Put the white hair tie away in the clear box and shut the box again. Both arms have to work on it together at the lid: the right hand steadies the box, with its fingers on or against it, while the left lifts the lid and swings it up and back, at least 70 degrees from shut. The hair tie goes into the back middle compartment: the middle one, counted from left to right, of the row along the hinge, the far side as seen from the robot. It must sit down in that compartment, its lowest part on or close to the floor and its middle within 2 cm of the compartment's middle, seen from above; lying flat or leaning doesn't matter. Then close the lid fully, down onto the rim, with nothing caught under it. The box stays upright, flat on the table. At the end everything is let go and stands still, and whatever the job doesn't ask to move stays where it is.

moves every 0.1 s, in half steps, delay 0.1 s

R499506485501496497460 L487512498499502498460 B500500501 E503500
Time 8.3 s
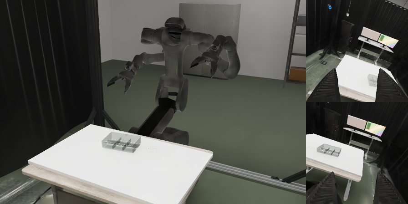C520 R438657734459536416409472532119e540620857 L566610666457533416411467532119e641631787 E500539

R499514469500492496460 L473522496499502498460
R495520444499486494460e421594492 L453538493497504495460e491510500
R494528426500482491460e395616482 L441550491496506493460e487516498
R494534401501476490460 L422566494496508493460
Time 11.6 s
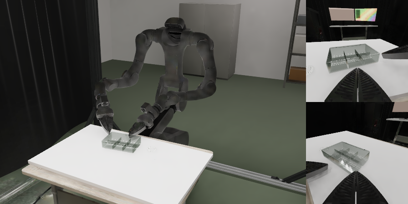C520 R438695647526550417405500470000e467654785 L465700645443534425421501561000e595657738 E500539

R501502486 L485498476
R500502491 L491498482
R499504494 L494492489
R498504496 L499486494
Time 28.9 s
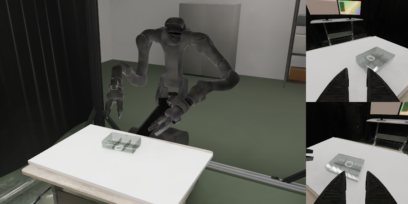C520 R443673654500552415400500500059e484657790 L499681622426547451445501584055e627629717 E500539

hold
hold
hold
hold
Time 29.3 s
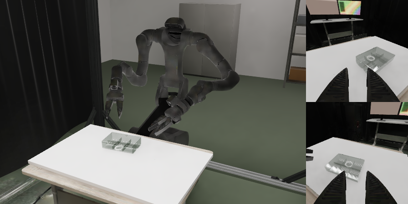C520 R443673654500552415400500500059e484657790 L499681622426547451445501584055e627629717 E500539

hold
hold
hold
hold
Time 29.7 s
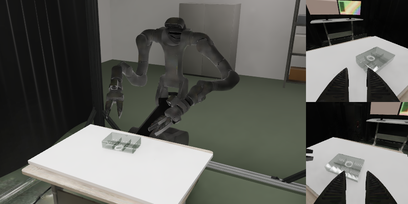C520 R443673654500552415400500500059e484657790 L499681622426547451445501584055e627629717 E500539

hold
hold
hold
hold
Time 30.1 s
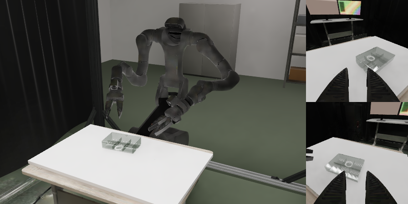C520 R443673654500552415400500500059e484657790 L499681622426547451445501584055e627629717 E500539

done
